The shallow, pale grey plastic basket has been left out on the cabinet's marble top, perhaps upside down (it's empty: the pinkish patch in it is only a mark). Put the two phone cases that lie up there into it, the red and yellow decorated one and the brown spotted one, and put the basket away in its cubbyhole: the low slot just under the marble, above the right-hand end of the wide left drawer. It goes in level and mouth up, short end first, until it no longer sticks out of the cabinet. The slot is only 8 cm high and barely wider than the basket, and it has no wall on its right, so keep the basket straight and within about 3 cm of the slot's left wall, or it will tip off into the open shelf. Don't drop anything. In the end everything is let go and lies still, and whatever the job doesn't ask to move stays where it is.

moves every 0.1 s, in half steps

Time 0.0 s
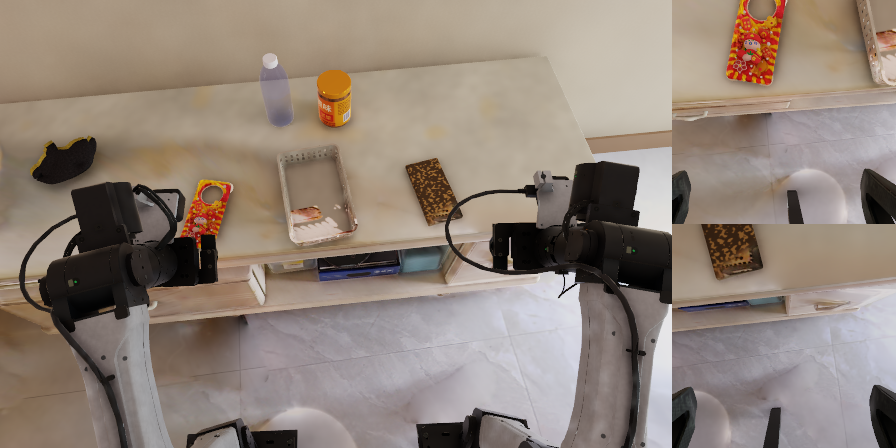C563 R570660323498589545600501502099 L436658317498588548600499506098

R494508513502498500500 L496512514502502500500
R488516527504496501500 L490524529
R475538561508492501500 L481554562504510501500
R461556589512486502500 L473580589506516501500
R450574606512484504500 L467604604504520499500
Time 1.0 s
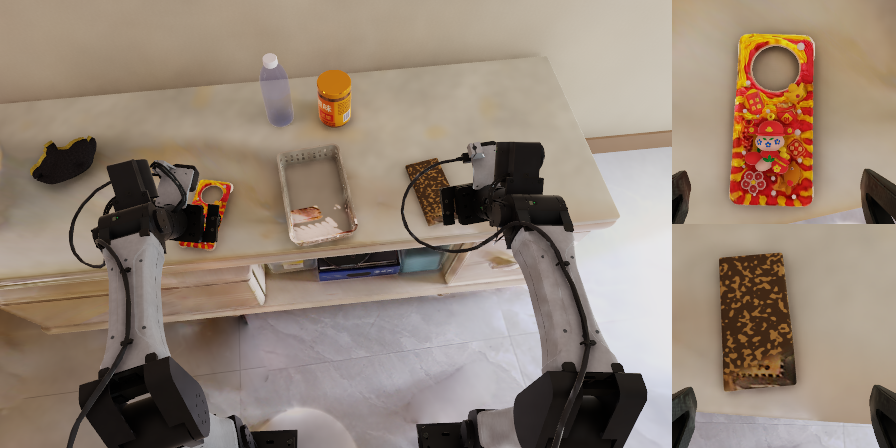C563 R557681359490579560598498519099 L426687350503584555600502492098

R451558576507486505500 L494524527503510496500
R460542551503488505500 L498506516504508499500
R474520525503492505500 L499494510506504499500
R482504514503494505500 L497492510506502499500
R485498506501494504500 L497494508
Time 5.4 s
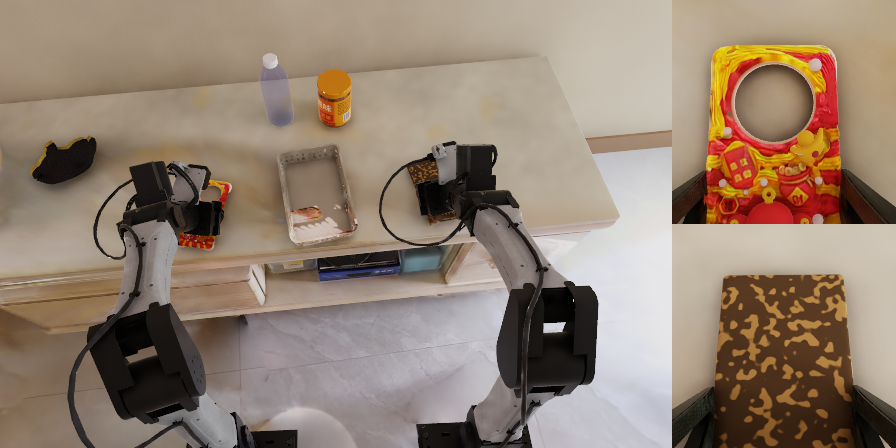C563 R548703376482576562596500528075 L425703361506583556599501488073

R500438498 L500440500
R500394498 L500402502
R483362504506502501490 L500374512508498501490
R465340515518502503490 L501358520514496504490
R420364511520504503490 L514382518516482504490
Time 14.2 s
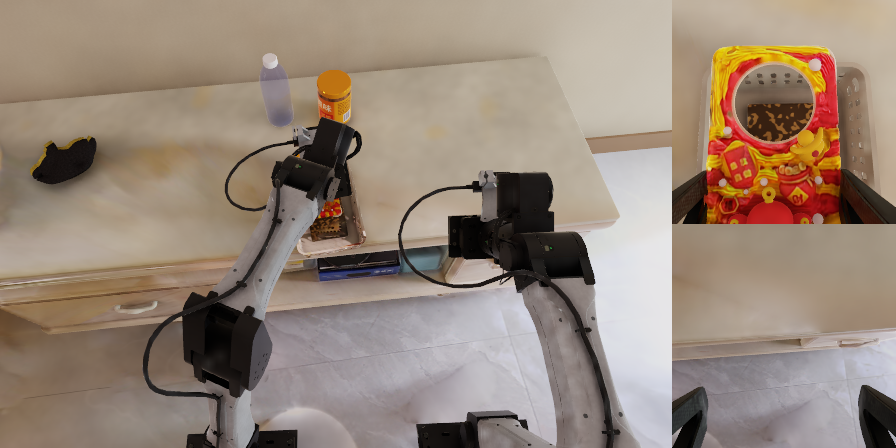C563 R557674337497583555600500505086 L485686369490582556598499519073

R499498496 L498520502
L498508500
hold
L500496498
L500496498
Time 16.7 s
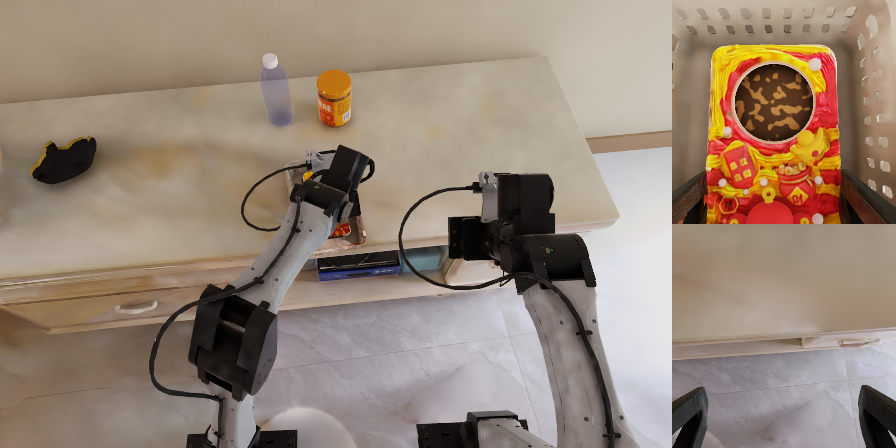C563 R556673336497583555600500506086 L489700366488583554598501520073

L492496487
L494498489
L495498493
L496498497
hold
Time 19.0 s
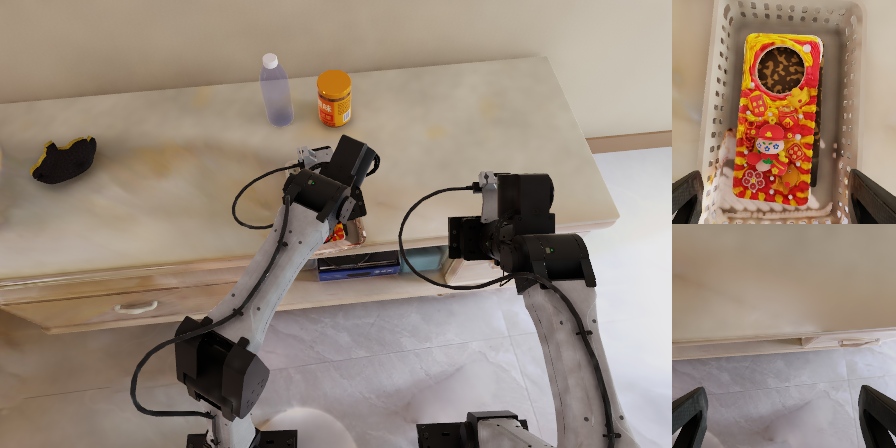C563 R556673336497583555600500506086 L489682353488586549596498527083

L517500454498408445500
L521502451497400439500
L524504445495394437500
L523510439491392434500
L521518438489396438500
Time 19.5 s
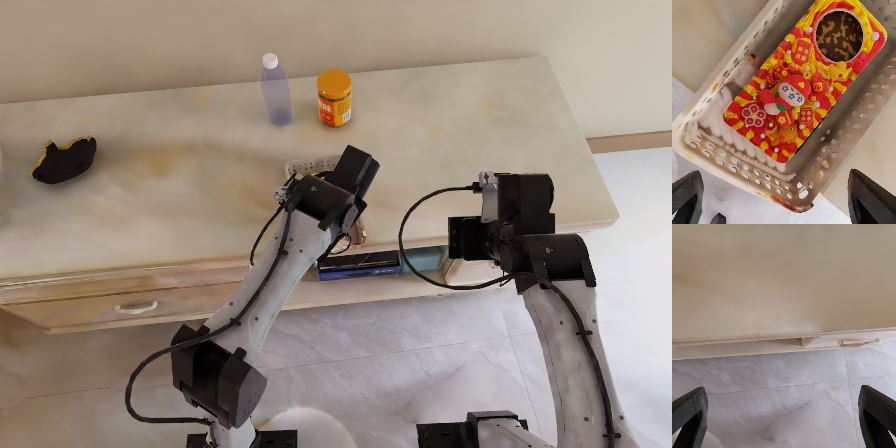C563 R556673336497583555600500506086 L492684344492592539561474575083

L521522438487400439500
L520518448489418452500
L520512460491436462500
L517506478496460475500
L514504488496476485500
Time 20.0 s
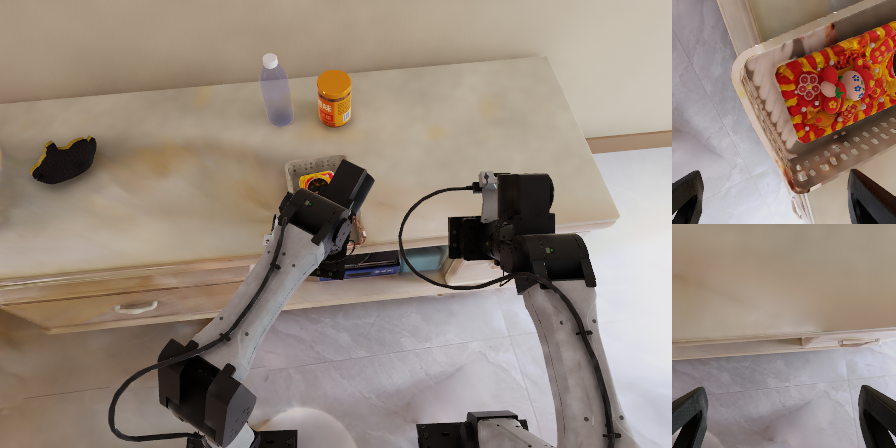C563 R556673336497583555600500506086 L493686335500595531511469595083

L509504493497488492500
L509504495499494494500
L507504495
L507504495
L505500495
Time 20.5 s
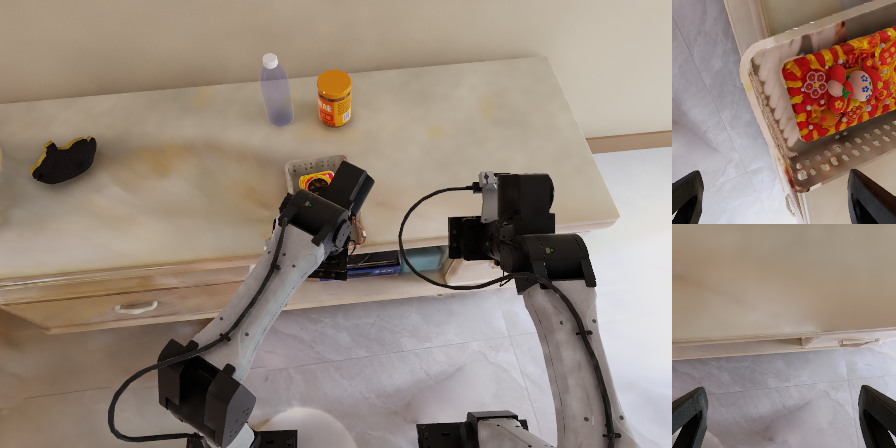C563 R556673336497583555600500506086 L494687335502595530507470595083

L505498497
hold
hold
hold
hold
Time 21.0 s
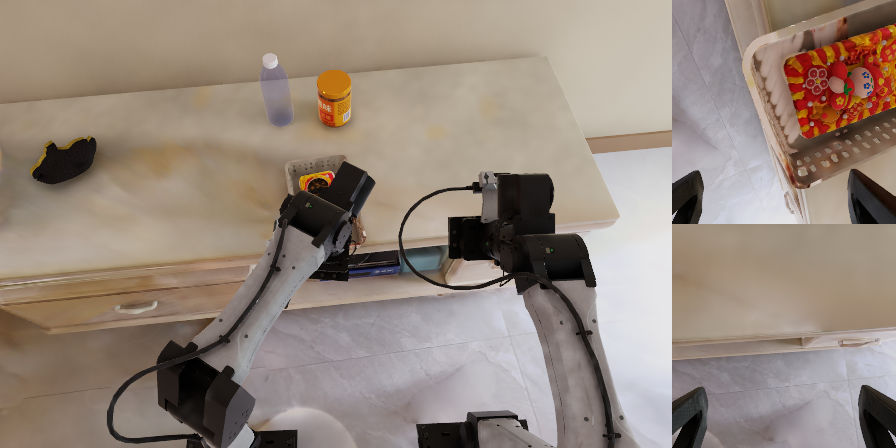C563 R556673336497583555600500506086 L494687334502595530506470595083

L500502500500500500460
L500502500500500500460
L497508504492498501469
L495514505484494502488
L494522511480492501494
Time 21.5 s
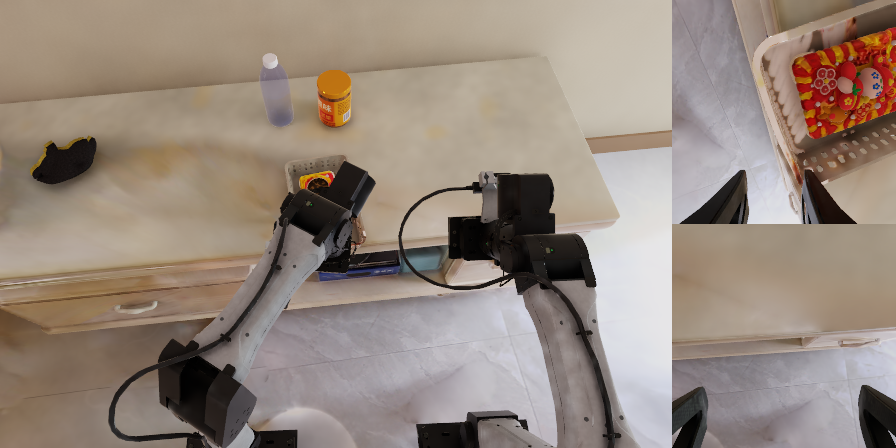C563 R556673336497583555600500506086 L495687333502596527506473596033

L499530522478490501500
L495538523484492500500
L494542525492494499500
L493552521496496499500
L491572519493496503500
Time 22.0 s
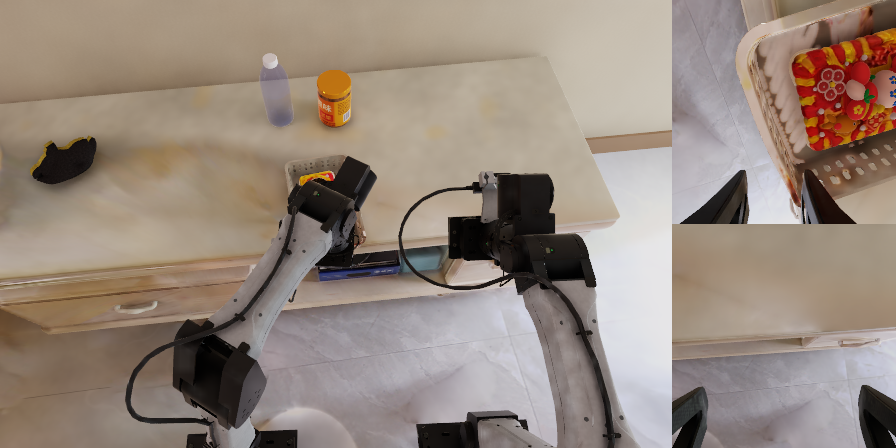C563 R556673336497583555600500506086 L496692336503598522504478597033

L486568512491496505500
L484558512491496505500
L484544510491496505500
L485536508491496505500
L487530506491496505500
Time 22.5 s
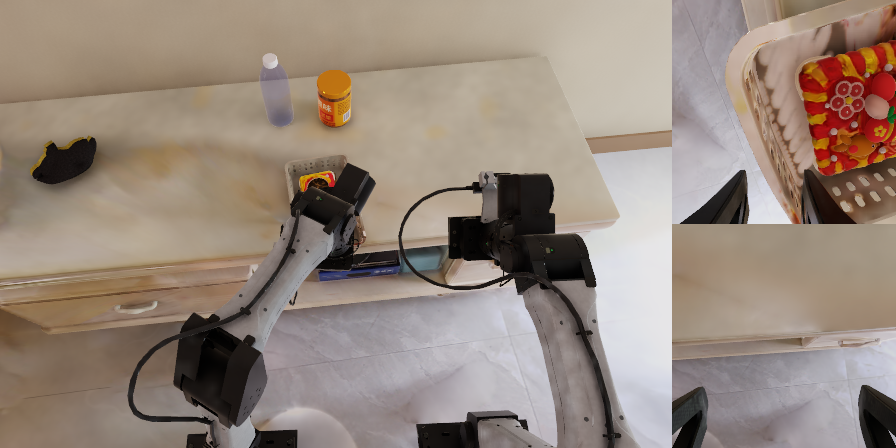C563 R556673336497583555600500506086 L496698337502598521504479598033

L487528506491496505500
L487528508492496503500
L487528508493496503500
L489522506493498503500
L495512503
L498504502
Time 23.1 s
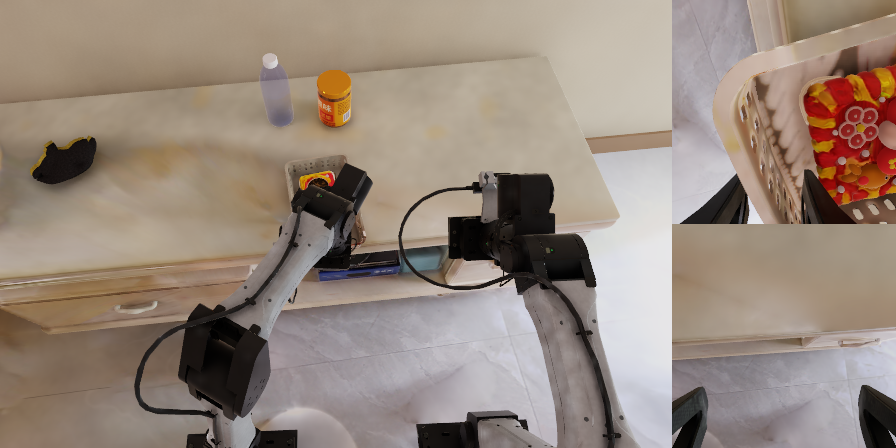C563 R556673336497583555600500506086 L494702337501598518502482598033

hold
L500496500
hold
L500496500
L502496502
L502496502
L502496502
L502496502
L502496502
L502496502
L502496502
L502496502
L502496502
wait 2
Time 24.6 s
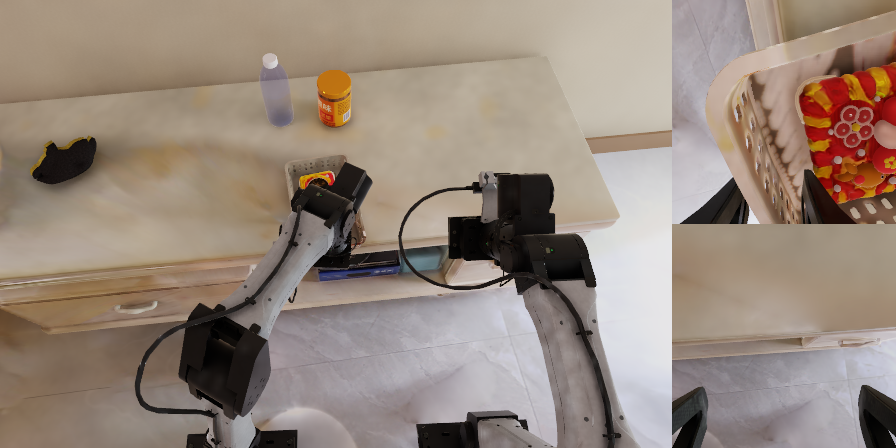C563 R557673336497583555600500506086 L494701338501598518503482598033

hold
hold
L500500500500500500468
L500500500500500500468
L500500500500500500489
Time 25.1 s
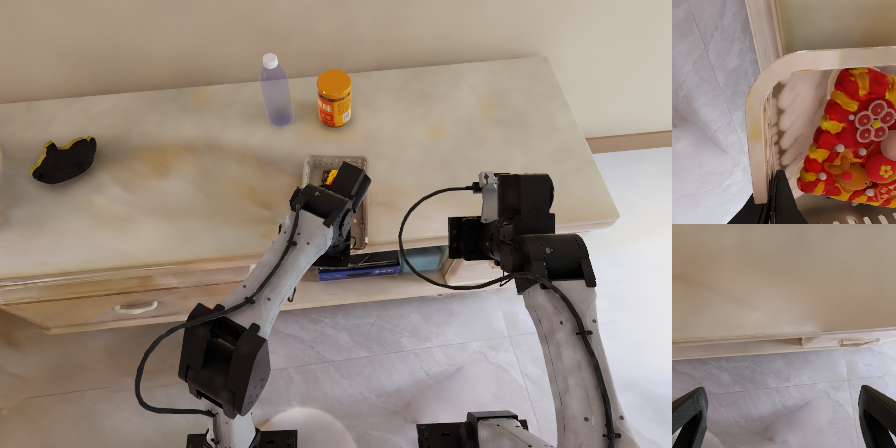C563 R557673336497583555600500506086 L494701338501598518503482598003

hold
hold
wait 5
L496492497
L497484493
L492468485
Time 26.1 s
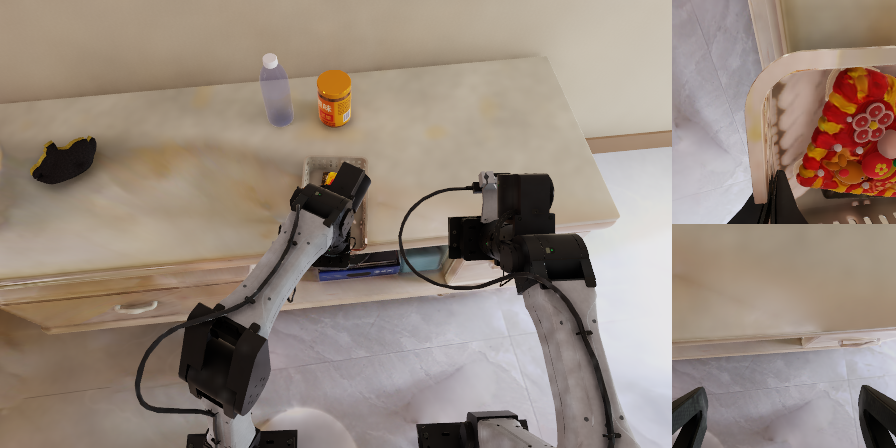C563 R557673336497583555600500506086 L494701338501599517503483599003

L488452474
L459454452506498499498
L431456429508496497498
L402468407507494497498
L383480404507494497498
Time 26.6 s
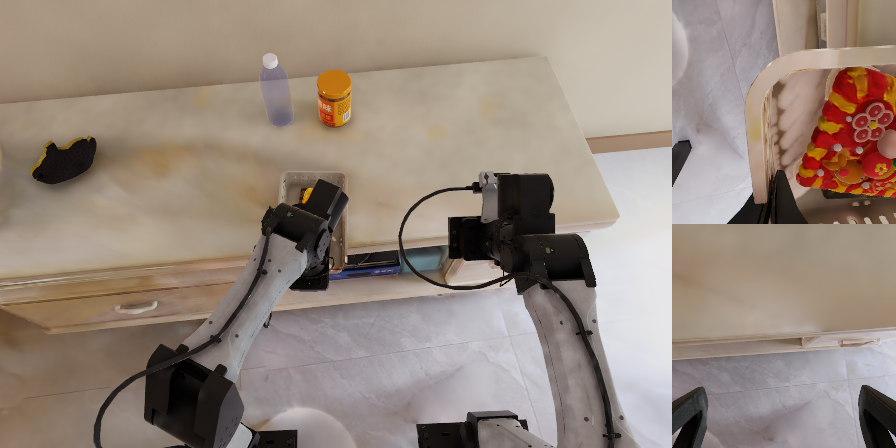C563 R557673336497583555600500506086 L481697323498599515498485599003

L379490402507496497498
L383496400507500497498
L387496399505502497498
L388498397502504498498
L390502393502506498498
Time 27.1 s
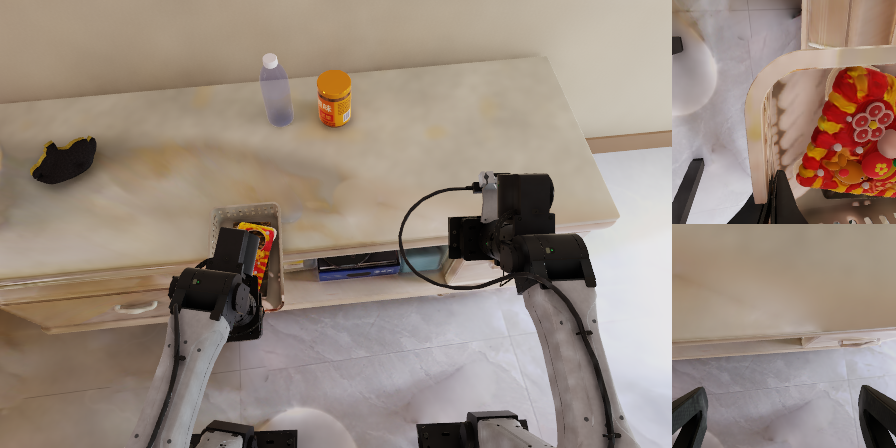C563 R557673336497583555600500506086 L454695302496599516488483598003

L392506395502510498498
L396506396503512496498
L400508399501516496498
L416508413503522496498
L430508427505528497498
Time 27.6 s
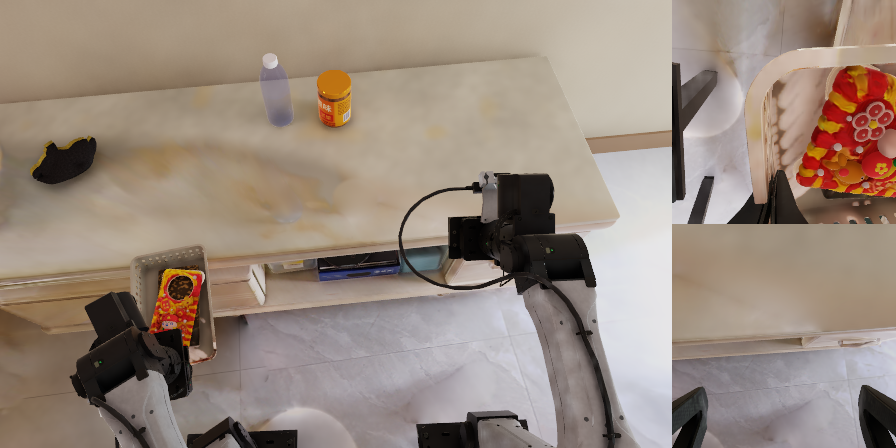C563 R557673336497583555600500506086 L428695279494599514476485596003

L464526458507532497498
L488546482507532495498
L506580503509528495498
L509602509511518495498
L515618506509512493498
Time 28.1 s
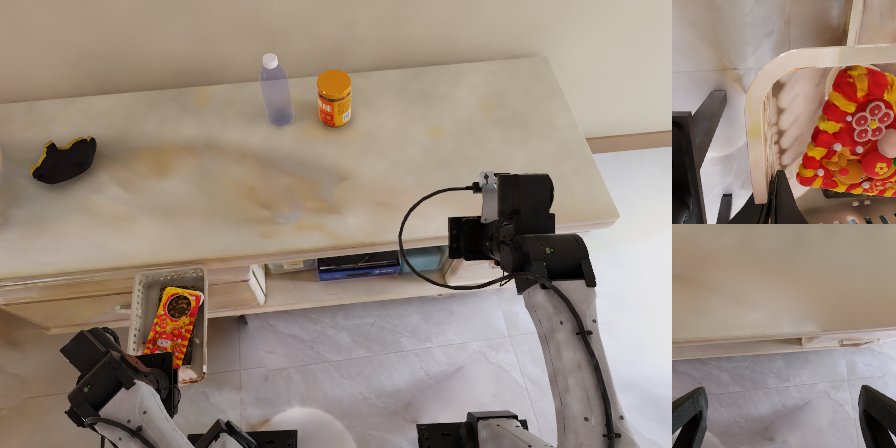C563 R557673336497583555600500506086 L422709275494599514487485598003

L518622505507508493498
L527620506507506493498
L538616505505506491498
L560590507506504489498
L577564511506502489498
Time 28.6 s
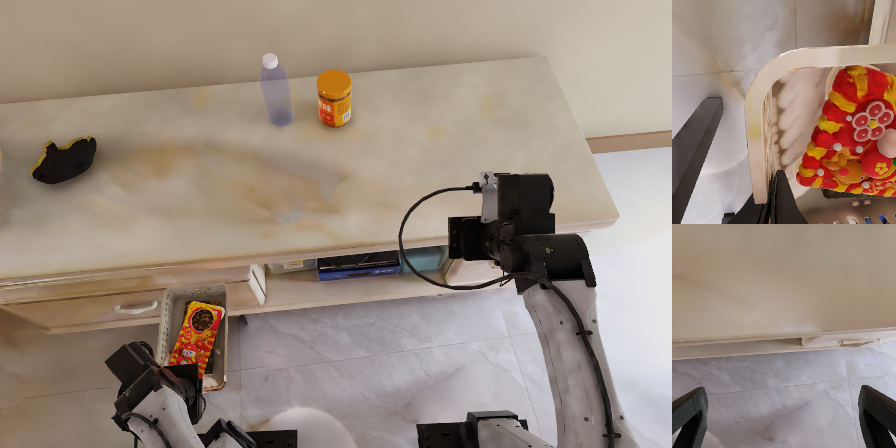C563 R557673336497583555600500506086 L427732274496599514491486599003

L567534514507500493498
L548514515509494495498
L527506510507492497498
L517506507505492497498
L512508502503496496498
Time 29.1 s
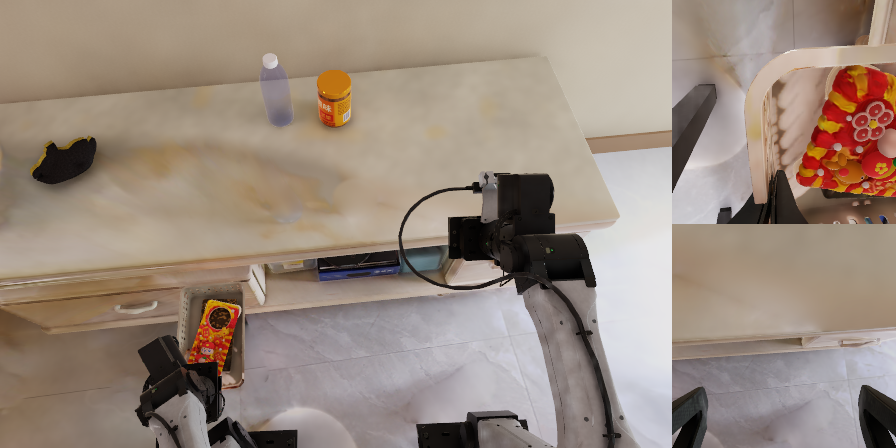C563 R557673336497583555600500506086 L434734276497599516490484598003

L512508502503498496498
L512508502
L512508502505500495498
L508504503505502497498
L505500505
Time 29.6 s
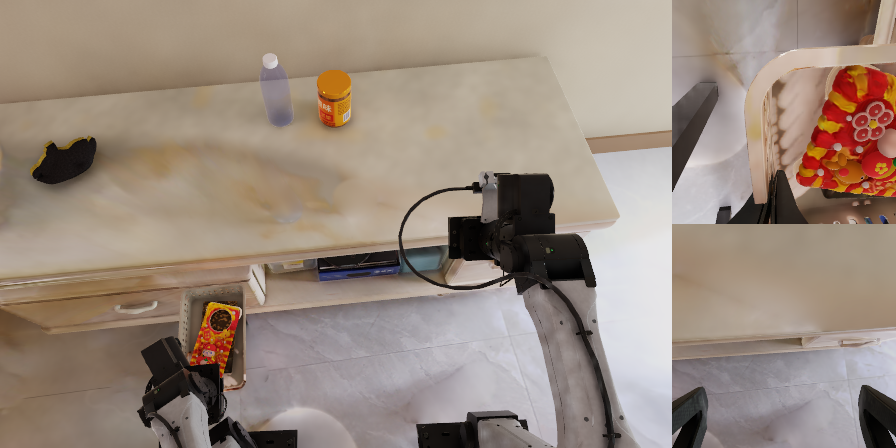C563 R557673336497583555600500506086 L434735276497599515489484598003

L503500505
L503500505
hold
hold
hold
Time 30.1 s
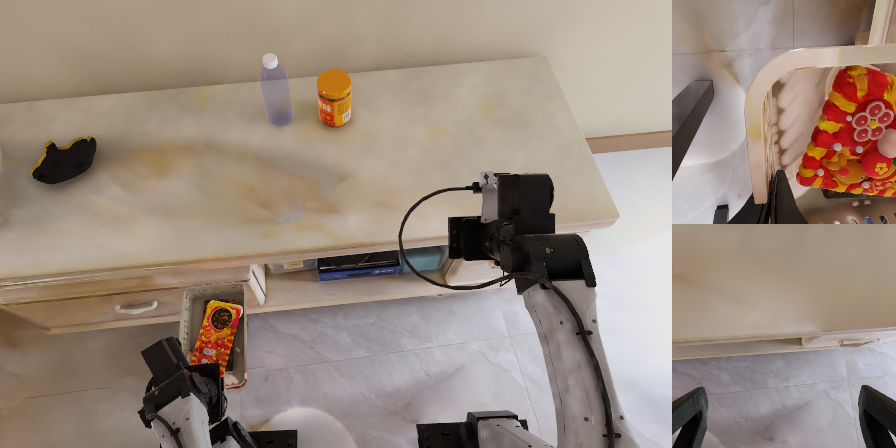C563 R557673336497583555600500506086 L435735276498599517489483598003

hold
hold
L499500508
L496500514
L492500539
L489498561
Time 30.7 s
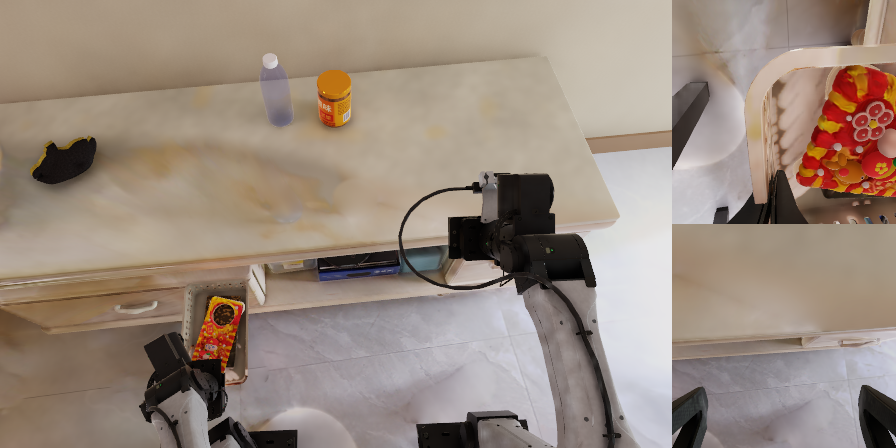C563 R557673336497583555600500506086 L435736278498598518491482598003

L483492587
L477484606504492503498
L473480617505490505498
L475482616503490505498
L475484616501490504498
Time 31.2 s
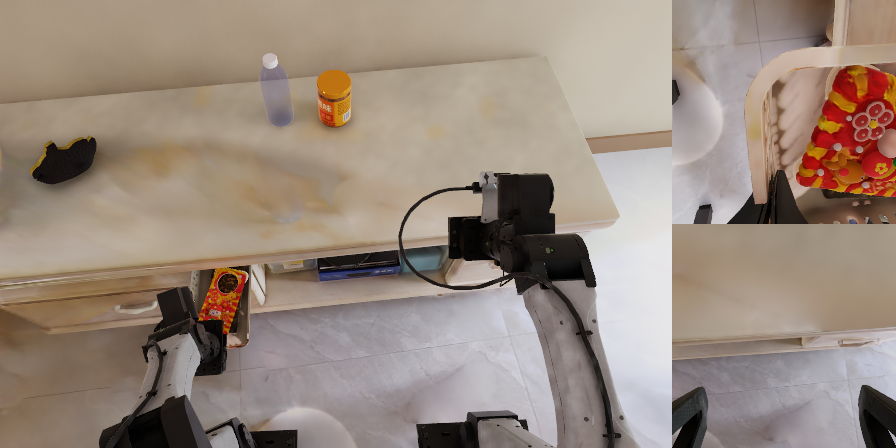C563 R557673336497583555600500506086 L433736299502599516493484598003

L475486616501490506498
L473486615503490507498
L473486613503492507498
L476488594503492507498
L481490572503494507498
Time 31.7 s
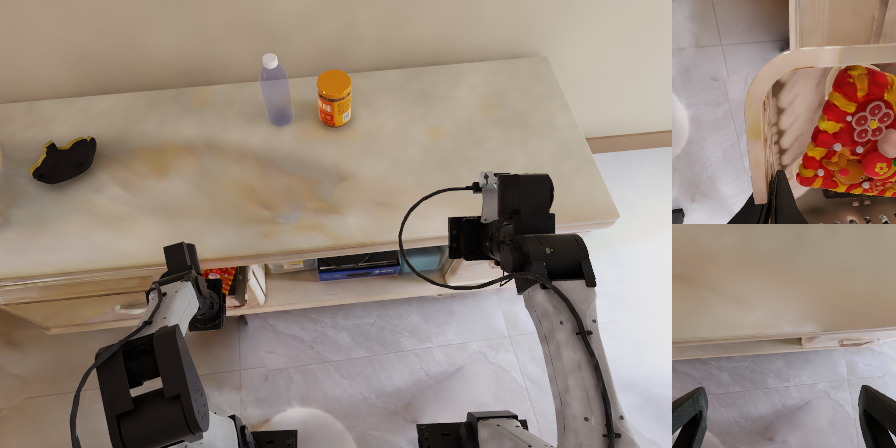C563 R557673336497583555600500506086 L430736319501599517491483598003

L486500542501494506498
L488510525501494506498
L489510519501494506498
L490508515501496506498
L493506509499496506498
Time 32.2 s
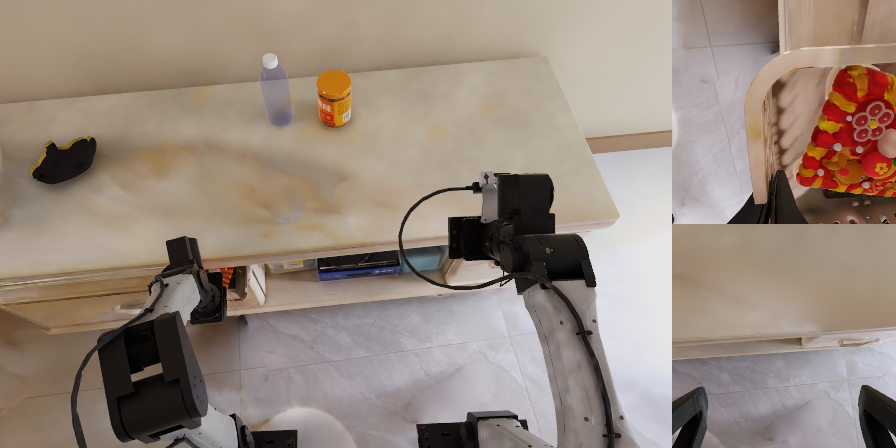C563 R557673336497583555600500506086 L430738322500598518490482598003

L493504507499496506498
L493504503
L493504503
L493504503
L494504501
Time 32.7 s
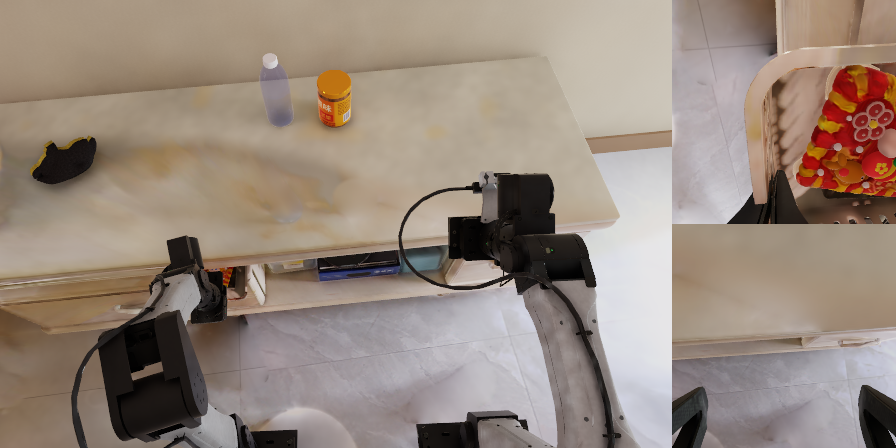C563 R557673336497583555600500506086 L430738323499598518490482598003

L494502501
L494502501
L494502501
L494502501
L494502501
L494502501498498502514
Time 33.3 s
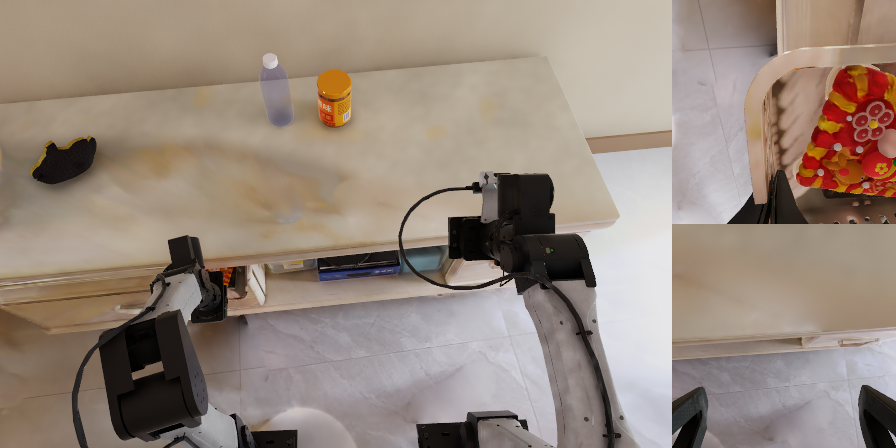C563 R557673336497583555600500506086 L429738323499598518489482598004

L494502501498498502513
L496500501500500500509
L500494502
L502494502
L502494502
L504494503
L504494503
L504482501
L503468496
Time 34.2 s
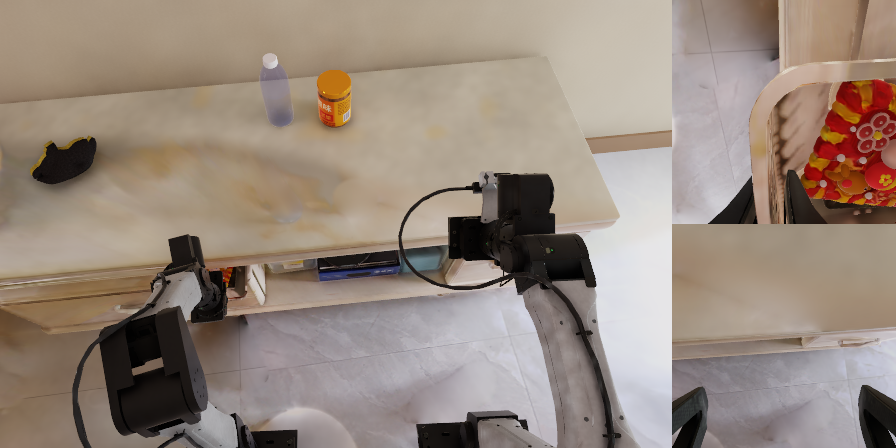C563 R557673336497583555600500506086 L429738323498599517488483598015

L503436492
L502410488
L499414492512502504500
L497434492518500505500
L500470472534500505500
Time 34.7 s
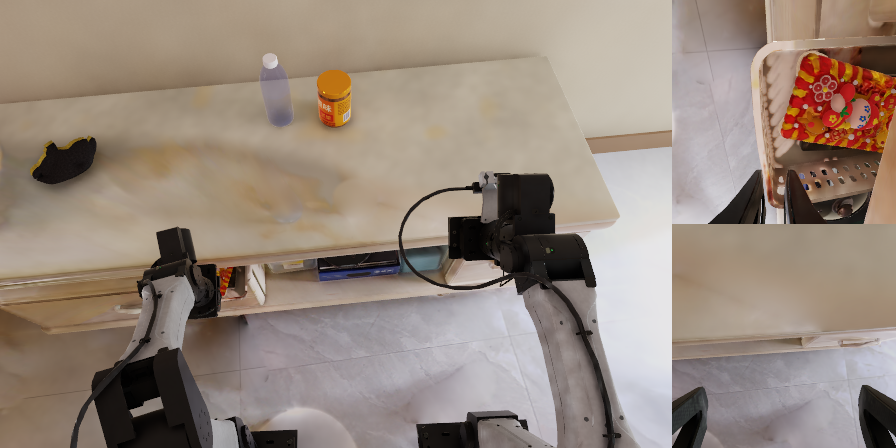C563 R557673336497583555600500506086 L429723322496597526490474596015

L505496448548500505500
L512522429552502502500
L516534430552504502500
L517568452550506501500
L521598469547508499500
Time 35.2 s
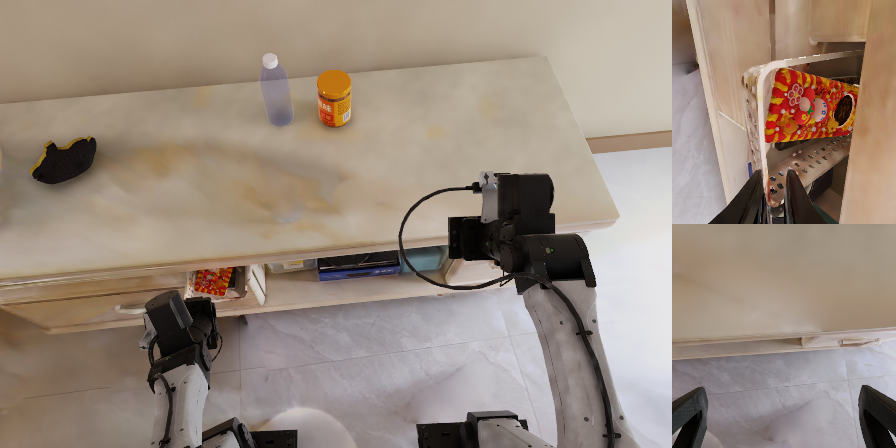C563 R557673336497583555600500506086 L427723318486571569493430571015

L526606475529508494500
L530604472510508487500
L525570496504506488500
L518546515501504490500
L514530530503502490500
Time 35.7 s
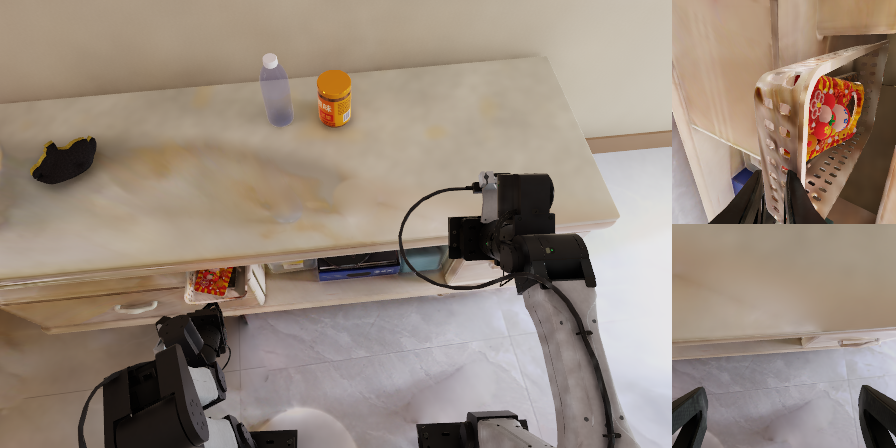C563 R557673336497583555600500506086 L427735320488559580496419559015

L509518550509500493500
L503508565513500496500
L498504566513498496500
L497504564513498496500
L497506564512498498500
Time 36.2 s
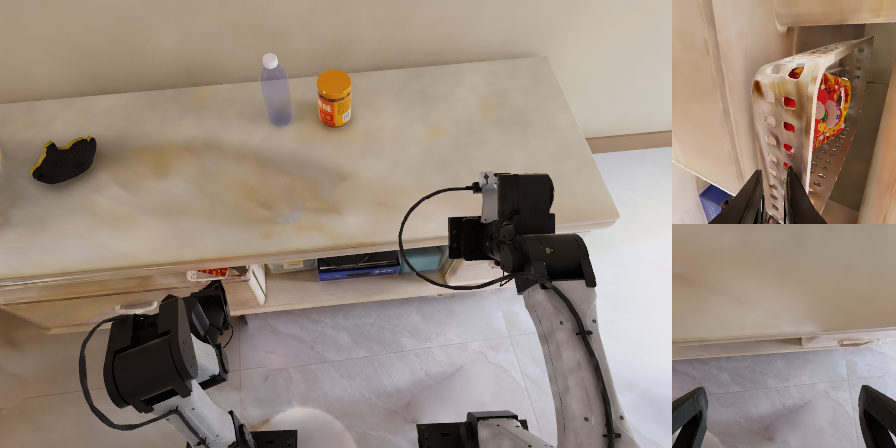C563 R557673336497583555600500506086 L427735333491551586496414550015

L497508562512498498500
L497508560510496497500
L497508546508496497500
L499506532507496497500
L500508514
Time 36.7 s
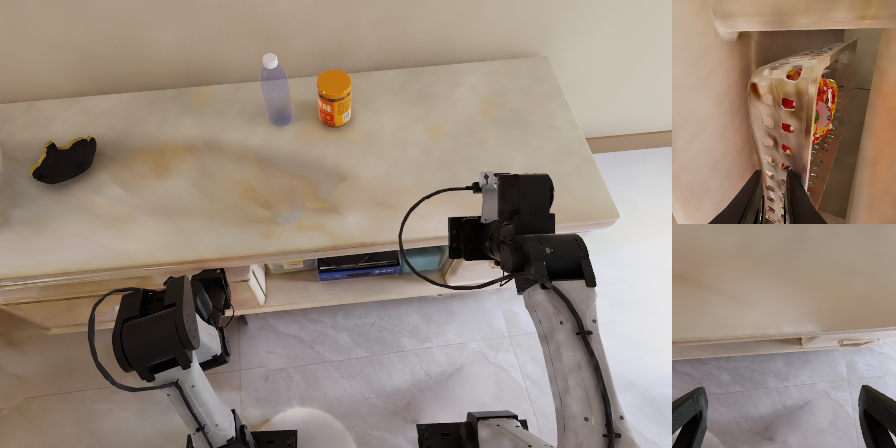C563 R557673336497583555600500506086 L425735346489542590496409542015

L503508507
L506508501
L506506501
L506508501
L506508501
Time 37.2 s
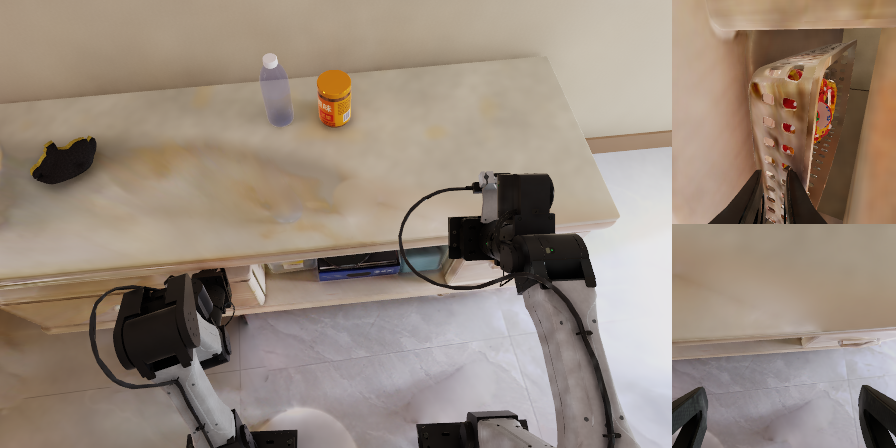C563 R557673336497583555600500506086 L426736346489542590496409542015

L504506499
L502506498
L502504498
L503504496
hold
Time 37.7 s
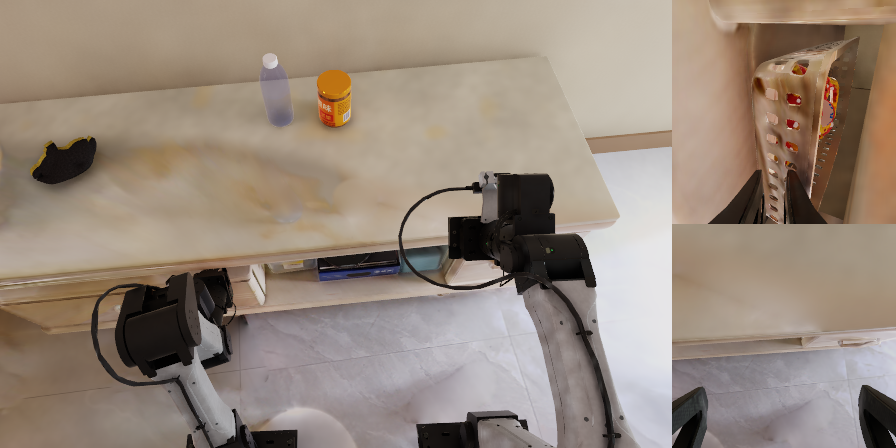C563 R557673336497583555600500506086 L426736346490542590495409542015

hold
hold
hold
hold
L501502496
L498502498
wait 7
L503500478494500499514
L506496460490500499514
L510484421482502497507
L510470392478502499500
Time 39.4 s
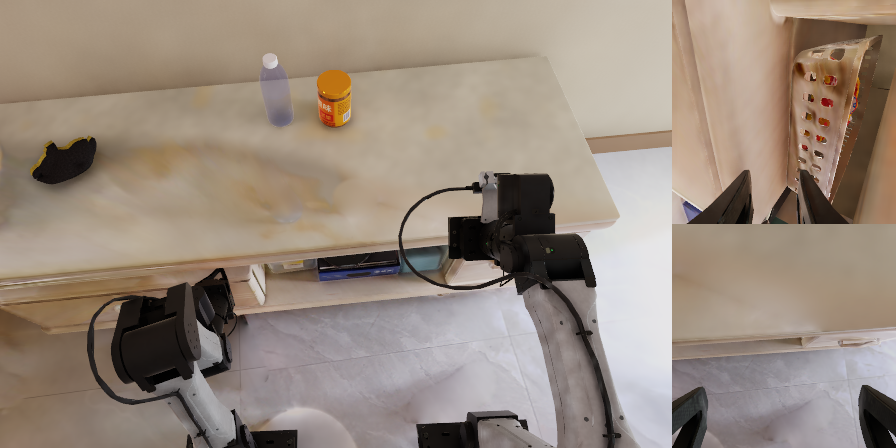C563 R557673336497583555600500506086 L428738336490553584491415552028

L506468404482502501500
L507462438493506505500
L504470474501508506500
L502482488503506507500
L502488498503506505500
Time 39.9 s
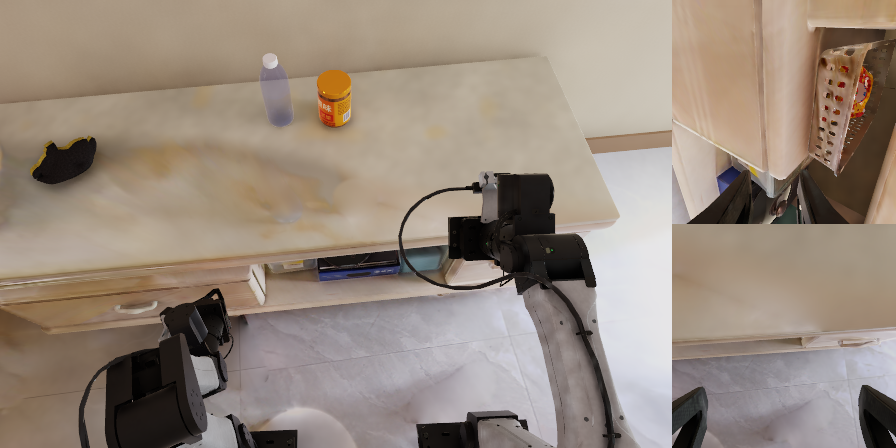C563 R557673336497583555600500506086 L429734325490559580491419558028

L502492498502506502500
L502490498502504502500
L502490500504504503500
L500490502504504503500
L500496500
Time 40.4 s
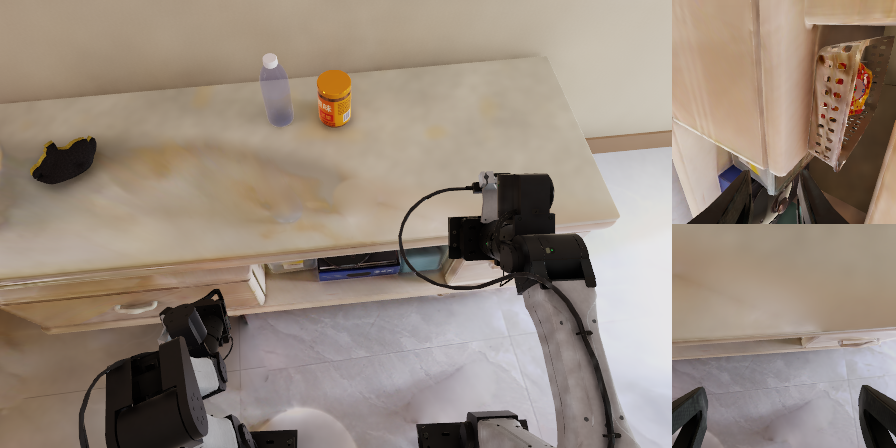C563 R557673336497583555600500506086 L429734325491558581493419558028

L500496500
hold
hold
hold
hold
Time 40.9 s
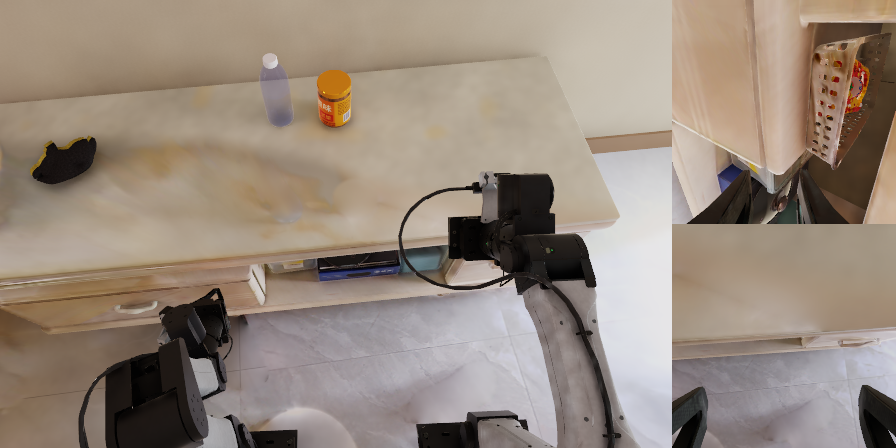C563 R557673336497583555600500506086 L429733325491558581494418557028

hold
hold
hold
hold
hold
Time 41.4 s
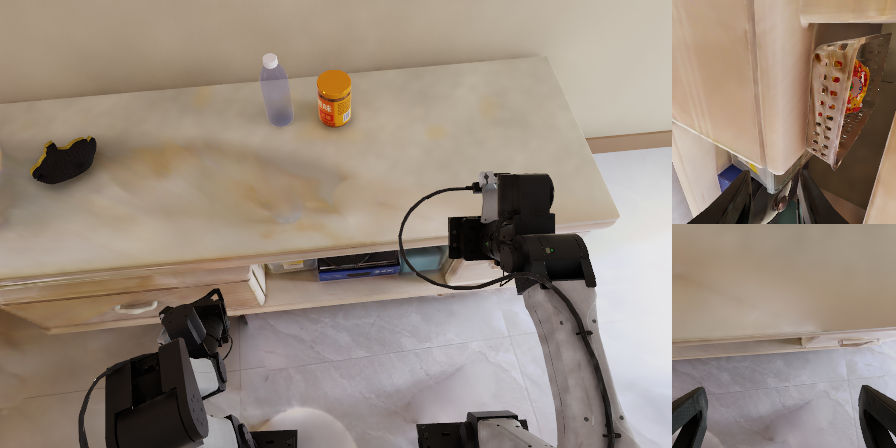C563 R557673336497583555600500506086 L429733325491558581494418557028

hold
hold
hold
hold
hold
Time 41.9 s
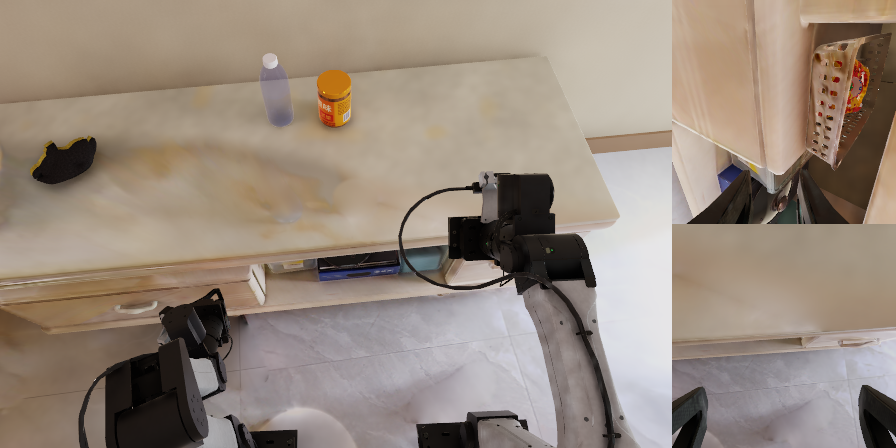C563 R557673336497583555600500506086 L429733325491558581494418557028

done
